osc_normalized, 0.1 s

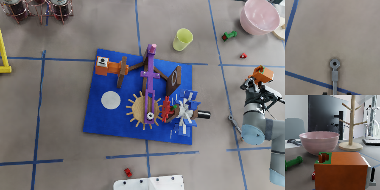R 493 -515 67, 83 -49 -26, -51 -86 0, 39. L 185 538 88, 8 3 -100, -31 95 1, 34. Camera 152 199 850, 32 -22 -92, -8 -98 20

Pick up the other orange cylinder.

[0.000, 0.000, -0.004, 0.000, 0.000, 0.000, 1.00, -0.003, 0.000, -0.061, 0.000, 0.000, 0.000, 0.23]
